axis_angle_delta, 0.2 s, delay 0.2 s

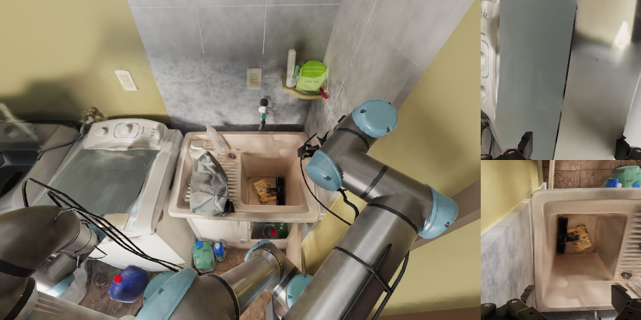R 379 -265 854, 46 3 -89, 0 100 4, 88. L 260 712 568, 78 22 -59, -57 -16 -81, 88. Camera -75 -32 1354, 66 4 -75, 4 -100 -2

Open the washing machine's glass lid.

left position: -0.3 0.2 6.5; rotation: 0.31 -0.91 0.28 8.9; gripper: 8.8
